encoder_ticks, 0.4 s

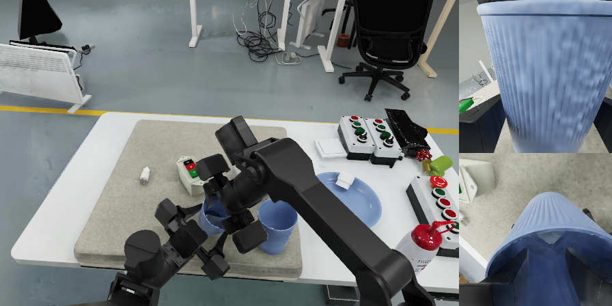R joints 38 121 126 -68 -14 90, 366 95 101, 19 46 -87, -69 -56 -45, 33. L joints -13 89 25 62 21 24, 381 98 66, 83 -56 -3, -53 -75 -39, 64. Camera -1 38 605, 74 6 -67, 9 -100 2
2484,3426,3482,1273,1887,3068,33,1899,3062,2331,2758,2286,2318,64

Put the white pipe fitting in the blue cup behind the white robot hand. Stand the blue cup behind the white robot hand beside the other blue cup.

2482,3335,3484,1239,1883,3071,35,1899,3062,2331,2758,2286,2318,53
